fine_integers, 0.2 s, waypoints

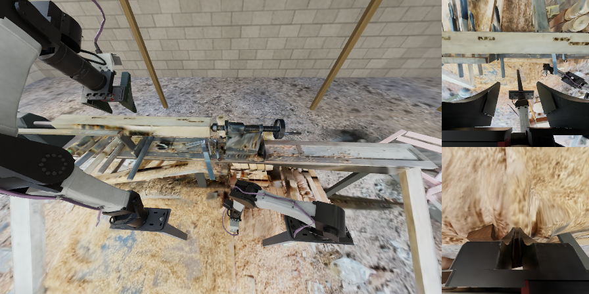R 170 -59 -491, -1 9 -100, 4 100 9, 9. L 279 378 323, 50 0 -86, 2 -100 2, 87. Camera -91 1 564, 65 5 -76, 6 -100 -2
16963,-5905,-49119,-546,-31281,-1429,872,27909,37772,32338,30210,453,8136,8700

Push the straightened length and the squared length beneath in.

17028,-5473,-49017,-525,-31305,-1613,816,27899,37763,32345,30207,446,8135,8700
